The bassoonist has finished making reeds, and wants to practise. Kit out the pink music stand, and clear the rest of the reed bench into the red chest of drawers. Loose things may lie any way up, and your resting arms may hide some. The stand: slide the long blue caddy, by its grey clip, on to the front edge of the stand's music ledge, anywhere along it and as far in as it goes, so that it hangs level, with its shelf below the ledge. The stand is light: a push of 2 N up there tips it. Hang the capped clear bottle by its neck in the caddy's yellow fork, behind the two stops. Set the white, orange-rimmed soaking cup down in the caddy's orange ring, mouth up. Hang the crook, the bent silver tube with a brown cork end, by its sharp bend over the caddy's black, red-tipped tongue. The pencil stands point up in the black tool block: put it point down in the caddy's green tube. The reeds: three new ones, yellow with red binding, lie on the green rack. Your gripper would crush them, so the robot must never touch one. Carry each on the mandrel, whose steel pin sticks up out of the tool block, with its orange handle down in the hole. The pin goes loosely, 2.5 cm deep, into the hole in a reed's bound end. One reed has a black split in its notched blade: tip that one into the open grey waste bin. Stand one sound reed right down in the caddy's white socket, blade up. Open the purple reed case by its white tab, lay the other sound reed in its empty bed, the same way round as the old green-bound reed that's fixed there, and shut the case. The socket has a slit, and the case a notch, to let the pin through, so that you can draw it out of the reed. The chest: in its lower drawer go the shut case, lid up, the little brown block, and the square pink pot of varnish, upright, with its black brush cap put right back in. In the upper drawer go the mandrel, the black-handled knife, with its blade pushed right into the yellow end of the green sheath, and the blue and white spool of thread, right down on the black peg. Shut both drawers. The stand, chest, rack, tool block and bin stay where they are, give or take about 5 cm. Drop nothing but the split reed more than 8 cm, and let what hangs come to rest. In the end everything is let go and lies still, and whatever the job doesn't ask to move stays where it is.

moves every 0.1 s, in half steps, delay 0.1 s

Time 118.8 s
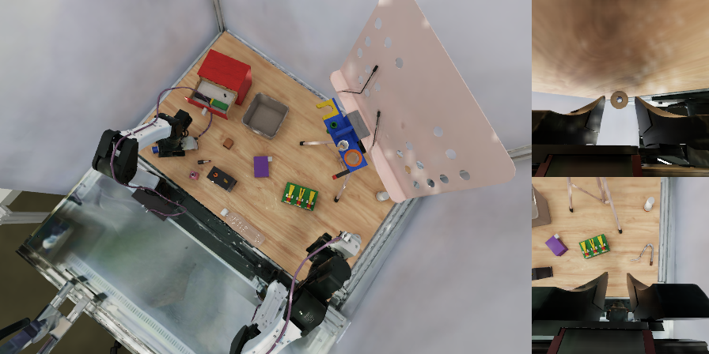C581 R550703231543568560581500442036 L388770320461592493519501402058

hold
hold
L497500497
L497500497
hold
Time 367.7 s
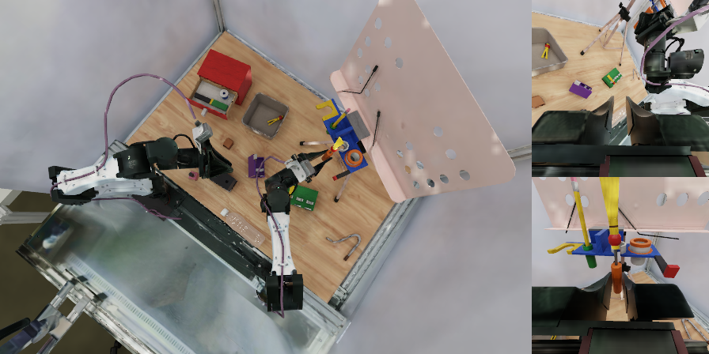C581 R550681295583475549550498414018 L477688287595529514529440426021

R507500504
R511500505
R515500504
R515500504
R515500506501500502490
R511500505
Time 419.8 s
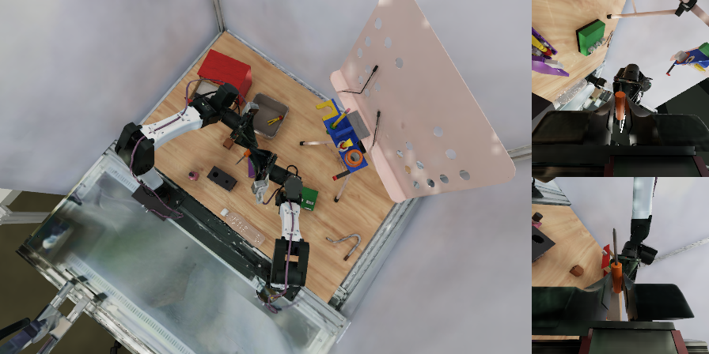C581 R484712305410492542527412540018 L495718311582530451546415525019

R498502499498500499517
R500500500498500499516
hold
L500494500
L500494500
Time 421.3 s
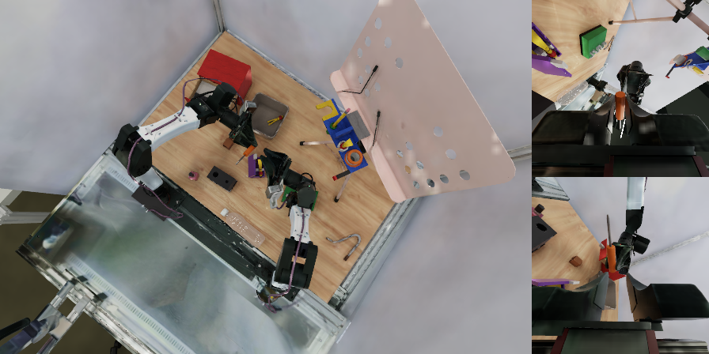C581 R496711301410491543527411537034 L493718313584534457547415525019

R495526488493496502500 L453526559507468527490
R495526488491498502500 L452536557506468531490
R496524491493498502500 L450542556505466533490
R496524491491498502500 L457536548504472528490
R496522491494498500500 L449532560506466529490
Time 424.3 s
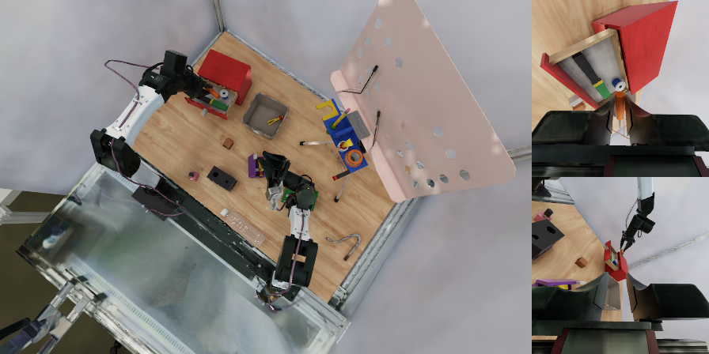C581 R495714300409492542526412540034 L446729374526582551551444565019

L447528560504468522490
L454526551503472520490
L463530541502478515490
L473528534501482511490
L479530529502486509490
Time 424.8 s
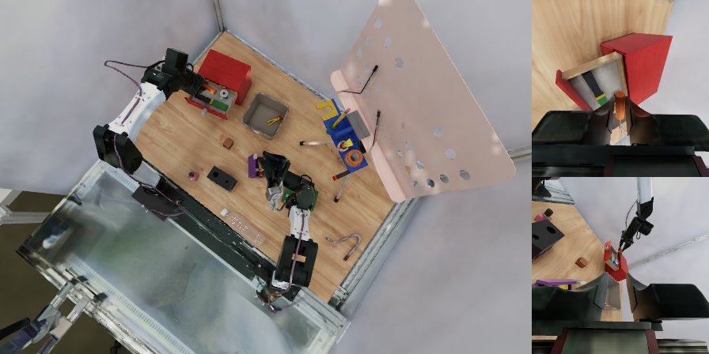C581 R495714300409492542526412540034 L440732380513583554548447570019

L479534527502486509490
L480542525502488509490
L479550523499488510490
L478552519497488510490
L480544519497490510490
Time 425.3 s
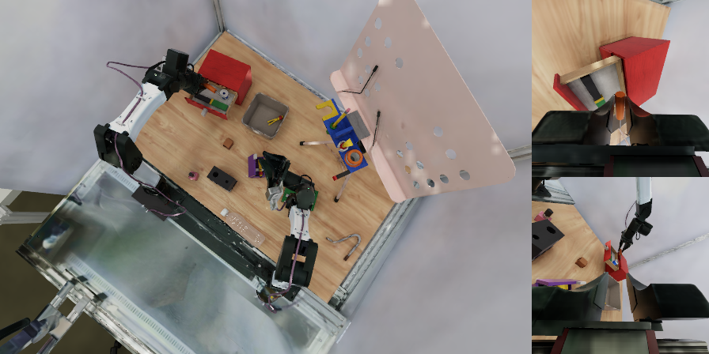C581 R495714300409492542526412540034 L440733381512582556547445569019

L480538517498490508490
L480536517498490508490
L479536515497490510490
L479536515495490509490
L479534515495490509490
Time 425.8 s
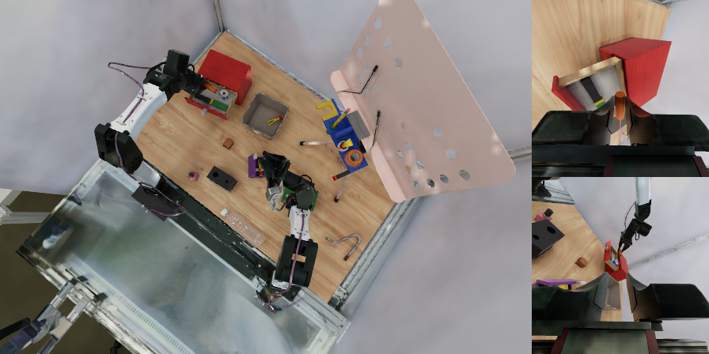C581 R495714300409492542526412540034 L440734381512582557547445569019

L479534515495490509490
L479534515495490509490
L479534515495490509490
L479534515495490509490
L482528513498490508490
L487516509501494504490
L494502505
hold
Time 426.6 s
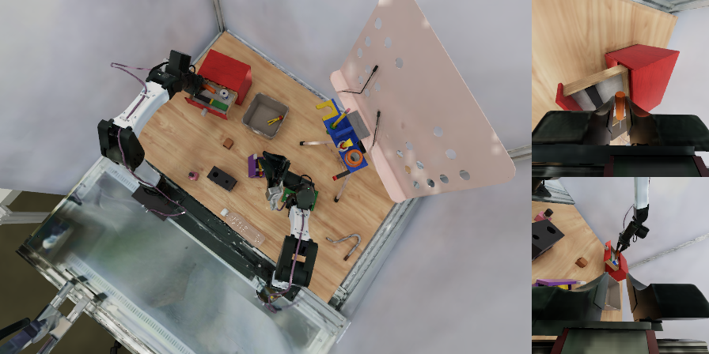C581 R495714300409492542526412540034 L438739383507583555546448572019

hold
hold
hold
L498496499
L498494499
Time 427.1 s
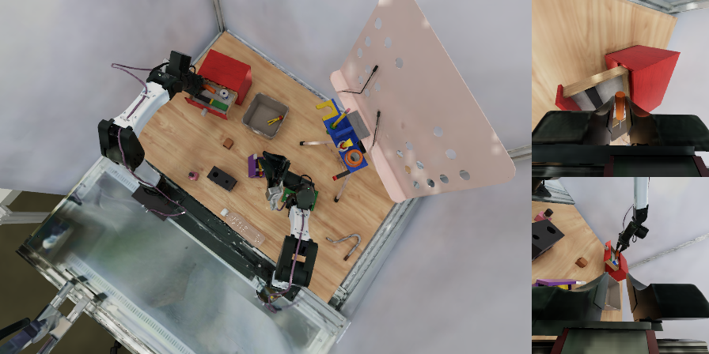C581 R495714300409492542526412540034 L438739383507583555546448572019

L498494499
L500494500
L500494500
L500492500
L500492500
L500492500
L499498498500498500490
L497504497
L495508494
L493512494500498500490
L497510497
L498506499
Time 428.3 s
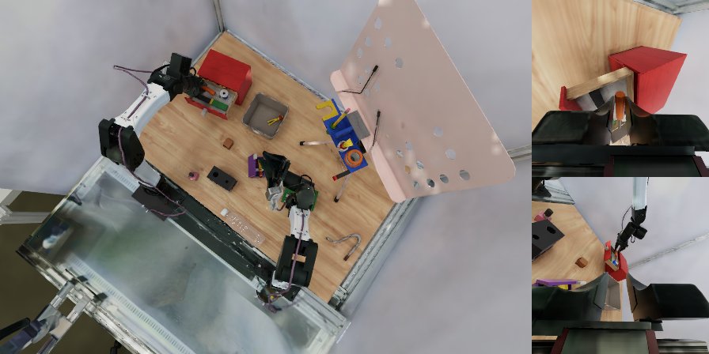C581 R495714300409492542526412540034 L437742382506584554546450573019

L501506502
L501506502
L501506502
L501508502
L501508502
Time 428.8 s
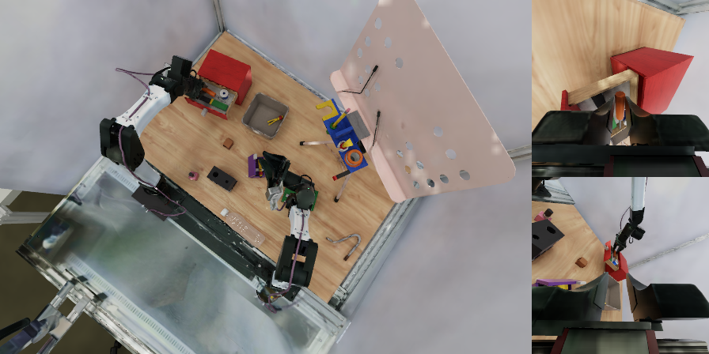C581 R495714300409492542526412540034 L437745382506584555545449573019

L501504502
hold
hold
hold
hold
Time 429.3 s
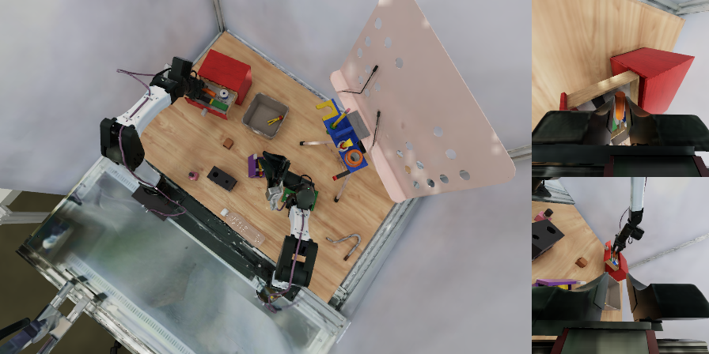C581 R495714300409492542526412540034 L437746383506583555545448573019

hold
L500500500500500500514
L500500500500500500509
L500500500500500500508
hold
hold
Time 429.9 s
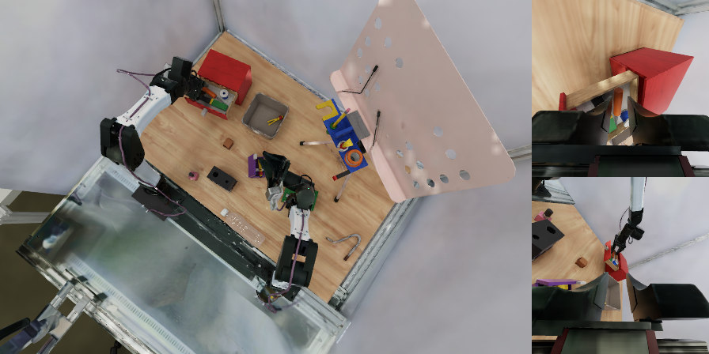C581 R495714300409492542526412540034 L437746383506583556545448573028

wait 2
L499486489
L498472479
L496448463500500500519
L494424450500500500519
L495418446507510506514
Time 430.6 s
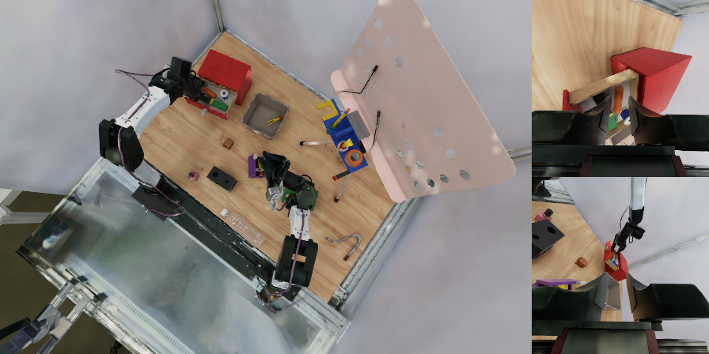C581 R495714300409492542526412540034 L436743381506583556545448573039

L496426449511518514500
L502446451515530521500
L505466447518540530500
L502482444519544535500
L501488448523546536500
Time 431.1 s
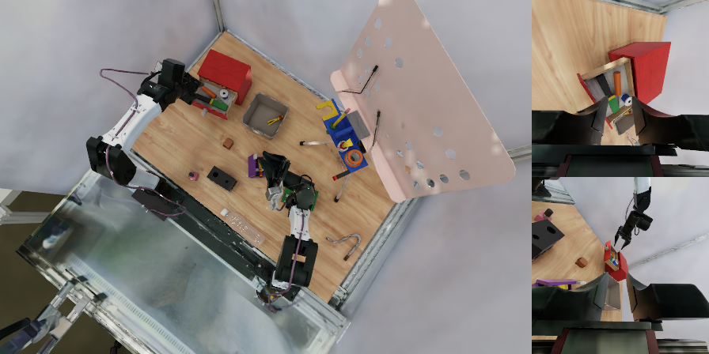C581 R495714300409492542526412540034 L435732373506578562555446564046

L502482459527548535500
L504480464530548534500
L506480466532550534500
L508482467532550534500
L508484467534550535500
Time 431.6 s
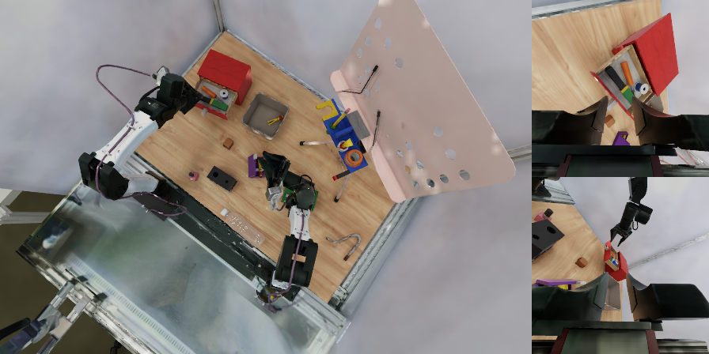C581 R495714300409492542526412540034 L434731364509571569577451540046

L508484467534548533500
L509486469534548533500
L509486469534548533500
L510488472534548533500
L509490469532548532500
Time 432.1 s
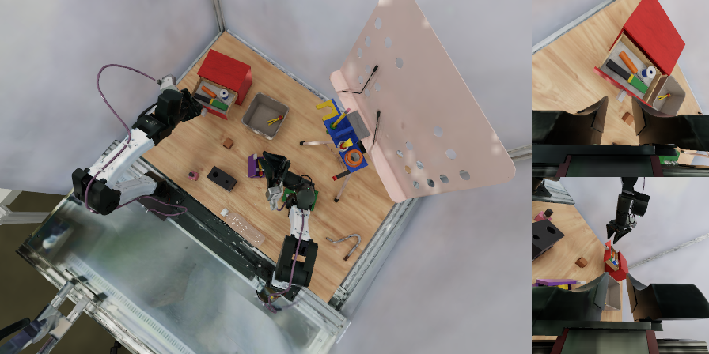C581 R495714300409492542526412540034 L434731355516562577592462511046

L509492469532548532500
L511492468534548533500
L514498467534550533500
L514502467533550530500
L513512470531548530500
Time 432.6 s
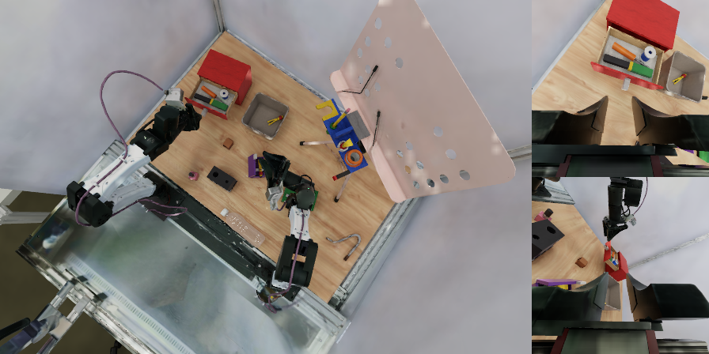C581 R495714300409492542526412540034 L433733348526553581596480482046

L516516473528544525500
L523512480523538519500
L528506498518528511500
L532496513513520506500
L532496518510516501500
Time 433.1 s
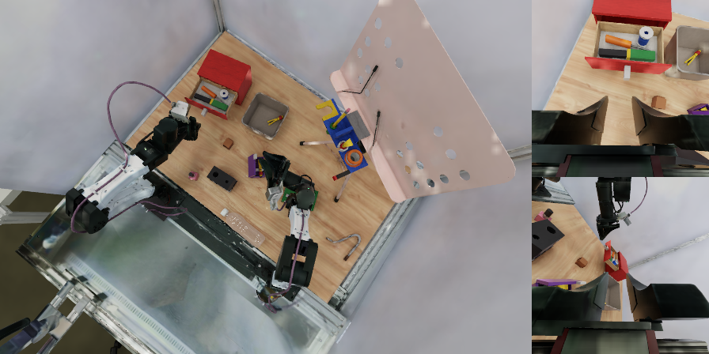C581 R495714300409492542526412540034 L432738343532548582594496465046

L530502517506514500500
L528502517506514500500
L527504514504512499500
L525506516504512499500
L521504513504510499500
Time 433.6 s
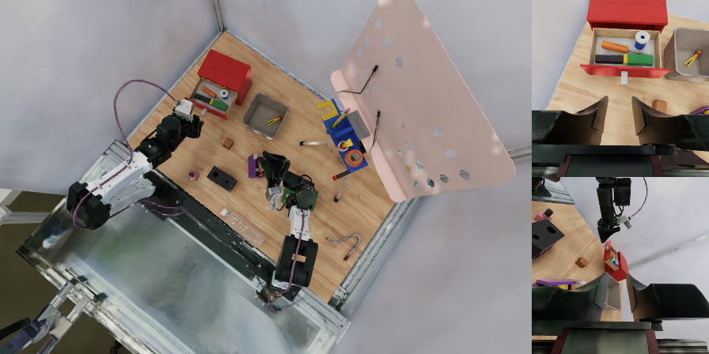C581 R495714300409492542526412540034 L435740346534546582593498462046

L518502509504510499500
L517498507504508499500
L515496504502508499500
L514498502502508501500
L514498502502508501500
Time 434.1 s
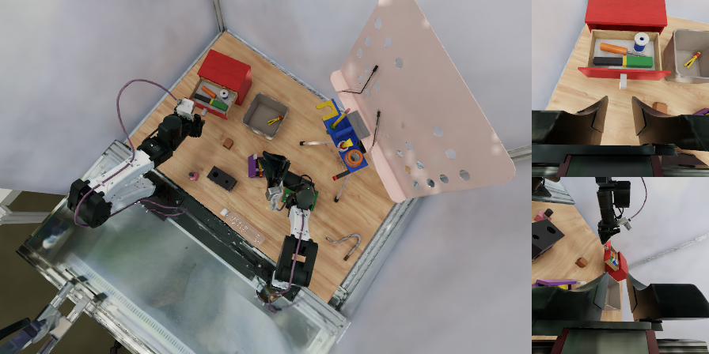C581 R495714300409492542526412540034 L436740347535546582592498462046

L514498502502508501500
L514498502502508501500
L515498500502510501500
L515498500502510501500
L515498500502510501500
L514498502502508501500
L514498502502508501500
L512498501500508500500
L510498501501506498500
L510496501501506498500
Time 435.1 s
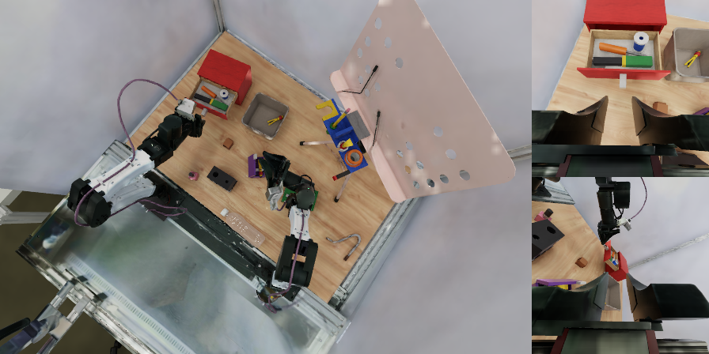C581 R495714300409492542526412540034 L436740347536546582592499461046

L510496501
L510496503
L508496502
L508496502
L508496502
L508496502
L510496503
L508496502
L506496502
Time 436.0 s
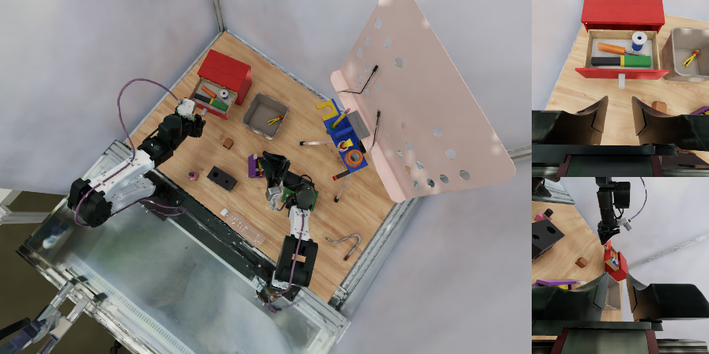C581 R495714300409492542526412540034 L437741347537546581591498460046

L506494502
L503494503
L510502515
L515508525
L520512533
L517502528
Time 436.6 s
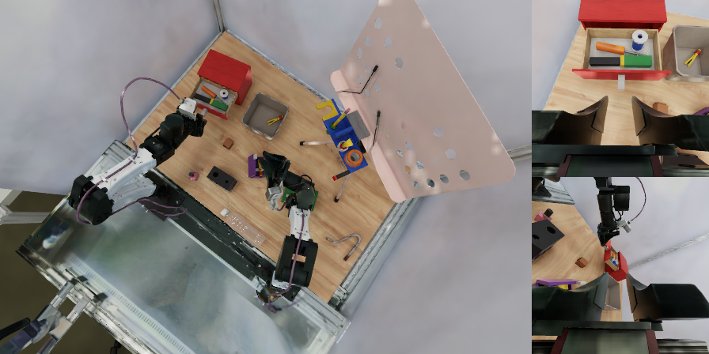C581 R495714300409492542526412540034 L438744349536548580591499459046

L517490528507504496500
L517484526510504495500
L519486527507504496500
L520490525507504498500
L517488522505502497500
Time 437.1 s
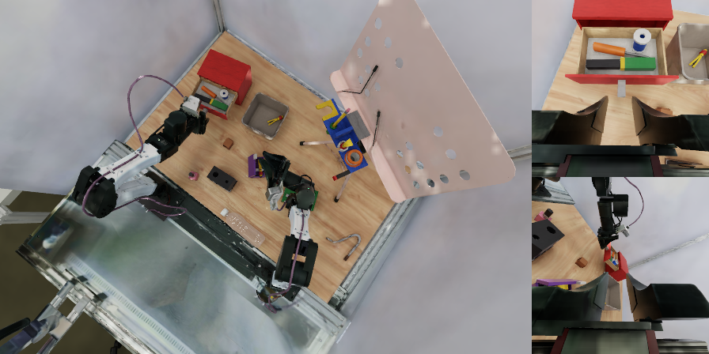C581 R495714300409492542526412540034 L439746352537548580591499459046

L516482523507502496500
L515478525507502496500
L516476523508502494500
L515476521507502496500
L516472517508502494500
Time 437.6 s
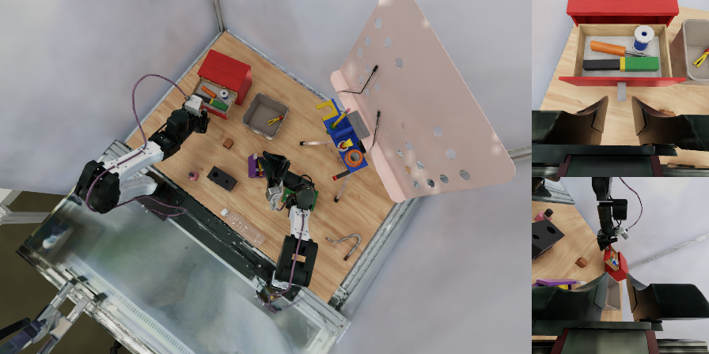C581 R495714300409492542526412540034 L440749354537549579591499459046

L514470517507502496500
L513472514507502496500
L513472514506502495500
L513474514506502495500
L513474514506502495500
L513474514506500495500
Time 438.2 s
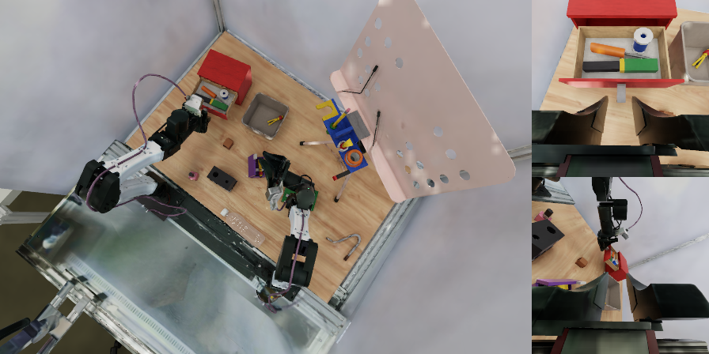C581 R495714300409492542526412540034 L440748354537548580591499458046

L513474514506500495500
L511474514507500496500
L513474514506502495500
L513474514506502495500
L513474512506502495500
L511474514505500497500
L511474514505500497500
L511474514505500497500
L511476512505502497500
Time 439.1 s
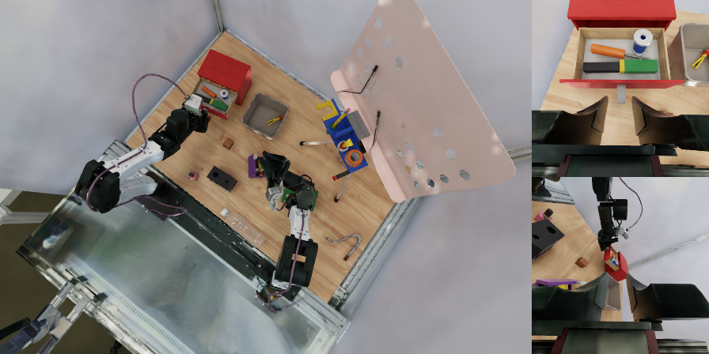C581 R495714300409492542526412540034 L440748354537547580591499458046

L512478510
L510482509
L507488506
L507488506
L507486506
L507488506
L507488506
L507486506
L507486506
L507488506
L507486506
L507488506
L507488506
L507488506
L507486506
L507488506
L507488506
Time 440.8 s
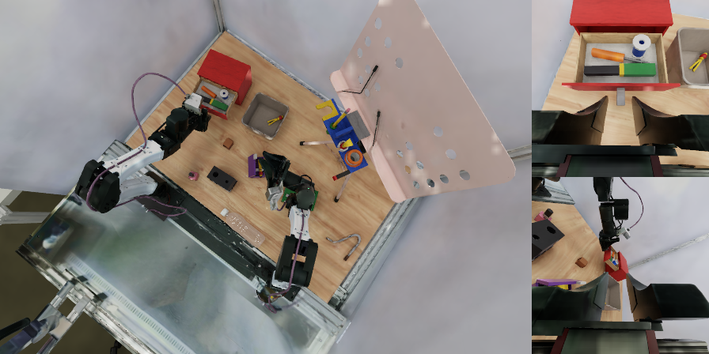C581 R495714300409492542526412540034 L441746355538546580591499458046

L505492504
L505492504
L505492504
L505490504
L505490504
L503492503
L504494501
L504496501
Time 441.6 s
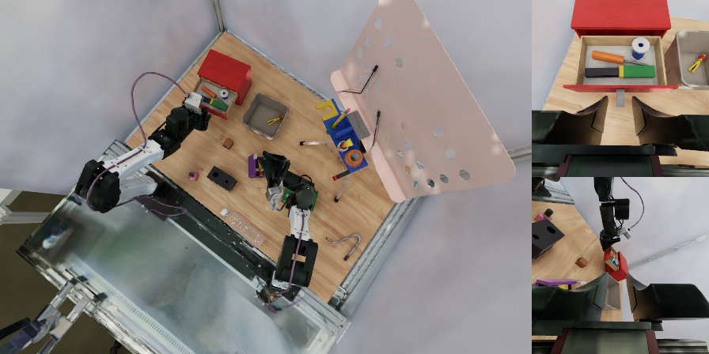C581 R495714300409492542526412540034 L441745356538546581591499458046

L504496501
L504496501501500498460
L504496501501500498460
L504496501501500498467
L504496501500500500487
L504496501500500500487
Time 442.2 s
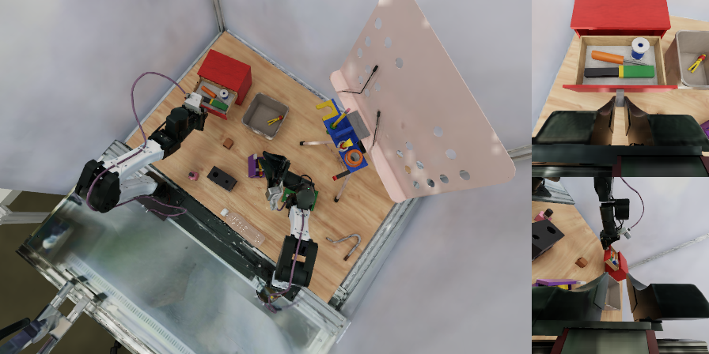C581 R495714300409492542526412540034 L441745356538546580591499458014

L504496501501500498487
L513496520
L522494538
L527494556
L530494561
L529494558
L529494558
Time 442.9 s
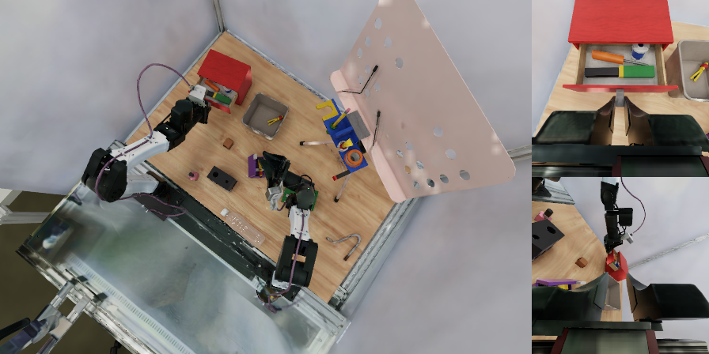C581 R495714300409492542526412540034 L445745365537546581591499458014

L529492558
L527492556
L522492540
L518492532
L515492527
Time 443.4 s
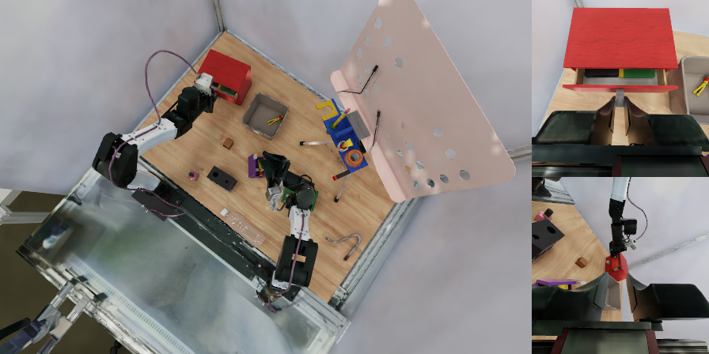C581 R495714300409492542526412540034 L449745374537546581591499458014

L516492530
L514492525
L513492520
L511492518
L510492515
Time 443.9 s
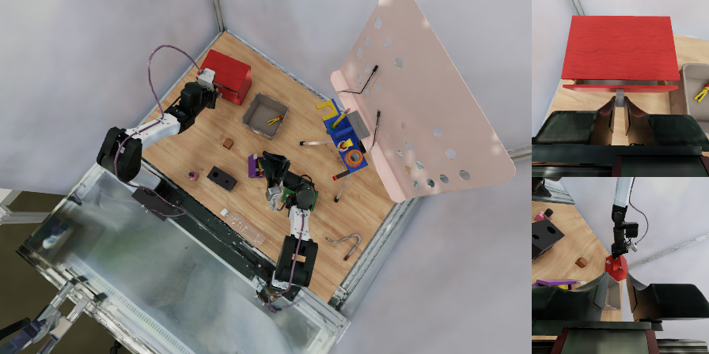C581 R495714300409492542526412540034 L451746378537546581591499459014

L511492518
L511492518
L511492518
L509492511
L507492506
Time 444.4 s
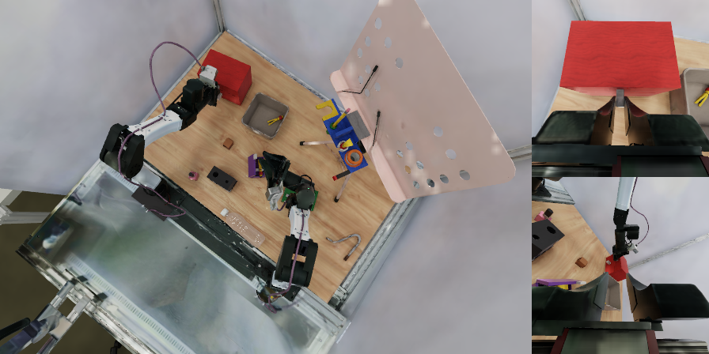C581 R495714300409492542526412540034 L453746381537546581591499459014

L507492506
L507492506
L507492506
L507492506
L507492506
L505492506
L505492506
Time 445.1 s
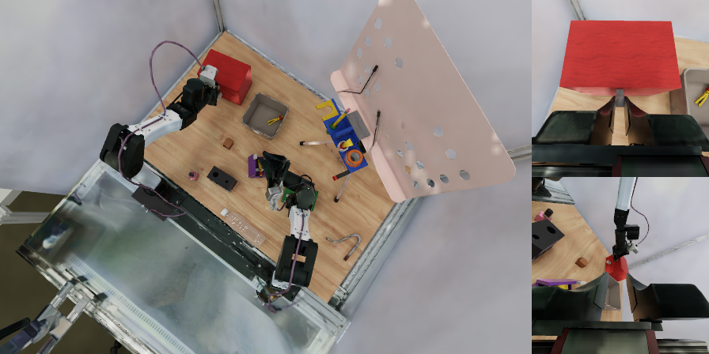C581 R495714300409492542526412540034 L453746381537547580591499458014

L505492506
L505492506
L505492506
L505492506
L505492506
L505492506
L505492506
L505492506
L505492506
L505492506
L505492506
L505492506
L505492506
L505492506
L505492506
L505492506
L505492506
L505492506
L505492506
L505492506
L505492506505502497537
L505492506505502497537
L505492506505502497533
L501494502
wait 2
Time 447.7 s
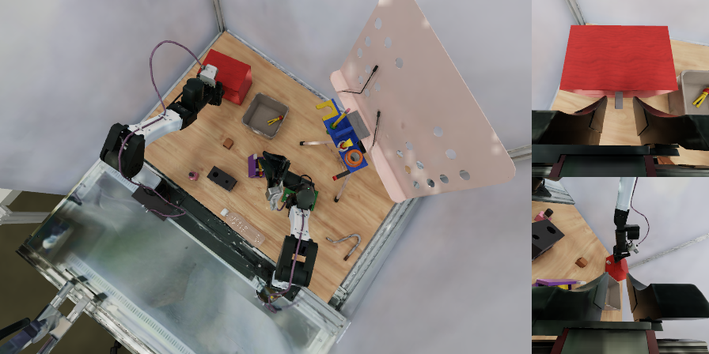C581 R495714300409492542526412540034 L454744382539545581591498458050

hold
L491492483
L481482465
L472484446
L463488427502500499500
L465522427507500498500
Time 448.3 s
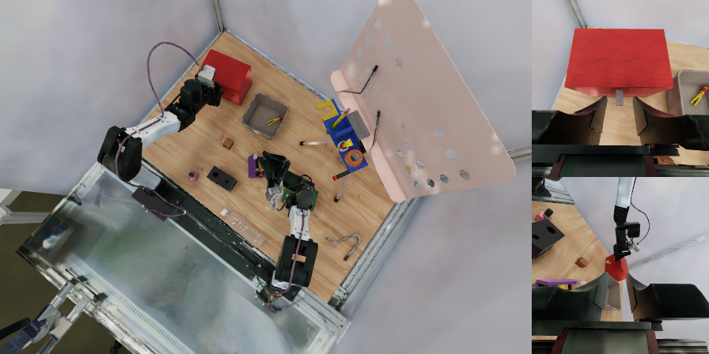C581 R495714300409492542526412540034 L452742379539543582591498458050

L471556435509500496500
L483552459507498498500
L490546470512498495500
L497530480516498494500
L494540477516498494500
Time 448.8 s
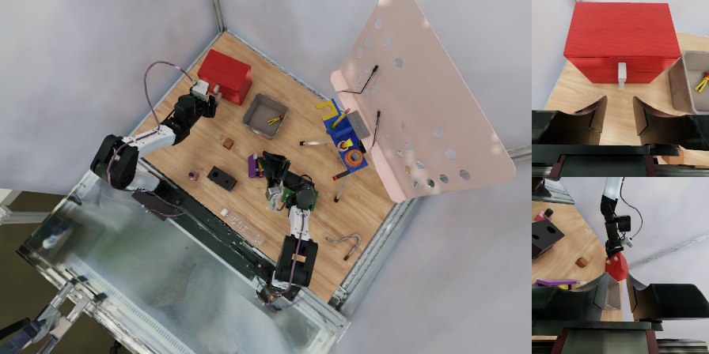C581 R495714300409492542526412540034 L447748371540538583590498457050

L492542477509498498500
L498526491507498498500
L505514504507498498500
L507516506
L505520506
